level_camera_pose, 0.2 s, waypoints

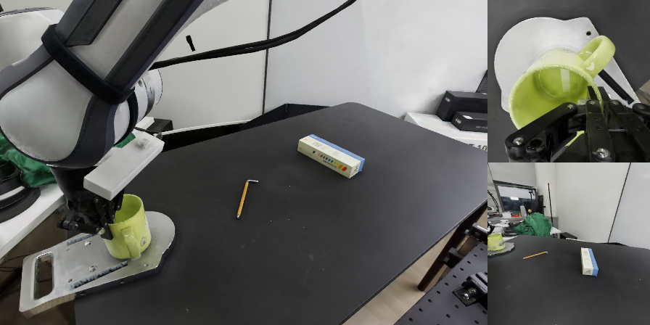R -239 371 321, 1 100 -2, -24 -1 -97, 6. Camera 471, 1 56 83, 100 -2 0
R440593330501600498476499403006

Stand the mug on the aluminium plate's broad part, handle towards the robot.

R437594333500600500476500403000
